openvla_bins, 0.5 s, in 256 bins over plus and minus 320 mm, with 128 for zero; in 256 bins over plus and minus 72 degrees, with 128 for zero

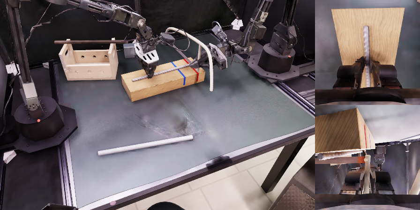R 136 -156 902, -95 32 -5, 24 59 -77, 2. L -32 -120 912, 13 69 71, -38 -63 68, 9. Camera 596, -1 -73 -68

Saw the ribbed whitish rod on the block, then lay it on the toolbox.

144 156 95 125 129 129 0 128 128 128 128 128 128 0
